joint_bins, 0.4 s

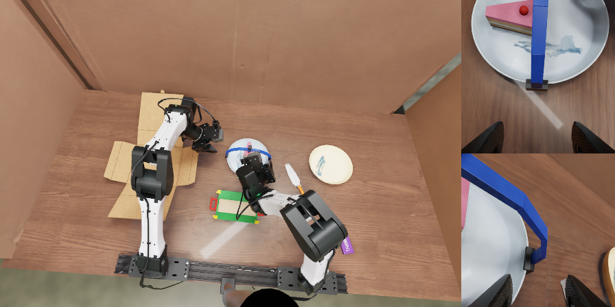R joints 38 112 47 20 50 -5, 404 -102 74, 85 -33 -41, 0 -79 62, 37. L joints -5 134 112 -65 38 84, 454 110 97, -1 -64 -77, -100 0 1, 47. Camera 17 28 932, 44 2 -90, 8 -100 2

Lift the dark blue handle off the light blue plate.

128 128 128 128 128 128 98 125 128 122 136 127 123 126
